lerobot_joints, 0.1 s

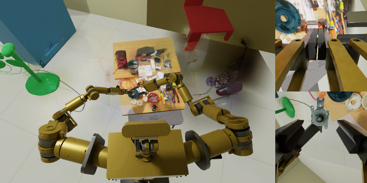R joints -53 85 81 -64 46 75 54, 530 31 211, 16 69 -70, -50 -56 -66, 57. L joints 43 64 -34 -80 -65 46 -46, 529 90 191, 25 -72 -64, -17 -69 71, 1. Camera -156 23 1404, 50 0 -87, -4 -100 -2
{"right_j1.pos": -53.2, "right_j2.pos": 84.7, "right_j3.pos": 81.1, "right_j4.pos": -64.4, "right_j5.pos": 46.1, "right_j6.pos": 75.1, "right_j7.pos": 53.7, "right_grip.pos": 63, "left_j1.pos": 43.4, "left_j2.pos": 64.0, "left_j3.pos": -34.1, "left_j4.pos": -79.7, "left_j5.pos": -65.5, "left_j6.pos": 45.8, "left_j7.pos": -46.3, "left_grip.pos": 2}

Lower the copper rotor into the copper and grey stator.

{"right_j1.pos": -53.4, "right_j2.pos": 84.5, "right_j3.pos": 81.3, "right_j4.pos": -64.6, "right_j5.pos": 46.1, "right_j6.pos": 75.0, "right_j7.pos": 54.0, "right_grip.pos": 62, "left_j1.pos": 43.4, "left_j2.pos": 64.0, "left_j3.pos": -34.1, "left_j4.pos": -79.7, "left_j5.pos": -65.5, "left_j6.pos": 45.8, "left_j7.pos": -46.3, "left_grip.pos": 0}
